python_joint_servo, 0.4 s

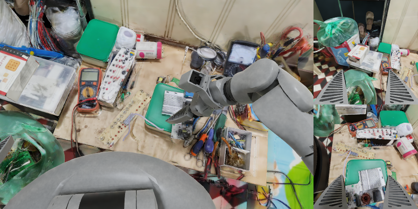R joints -35 -48 -31 -95 -2 -37 57, 500 -201 153, 21 40 -89, 92 -39 4, 119. L joints 107 -2 -10 -159 -5 49 -6, 361 274 318, 81 1 -59, 2 -100 1, 119. Camera 249 -76 835, 34 -9 -94, -6 -100 7
right.servo_j([-0.611, -0.838, -0.540, -1.658, -0.030, -0.643, 0.993])
right.gripper.move(0.119)
left.servo_j([1.861, -0.027, -0.175, -2.779, -0.085, 0.853, -0.100])
left.gripper.move(0.119)

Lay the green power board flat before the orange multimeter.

right.servo_j([-0.494, -0.792, -0.627, -1.518, -0.077, -0.553, 1.056])
